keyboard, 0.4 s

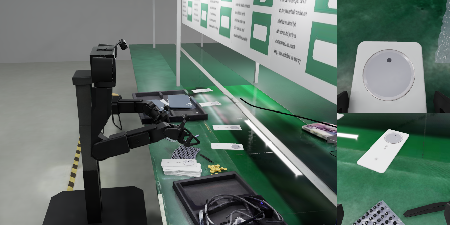R 127 713 1575, 85 42 33, 35 2 -94, 99. L -13 793 1905, 66 69 -28, -39 0 -92, 83. Camera 806, 0 34 94, 100 0 0

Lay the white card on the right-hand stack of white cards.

R> a6 r15 w18 k1 q15 j3 L> x16
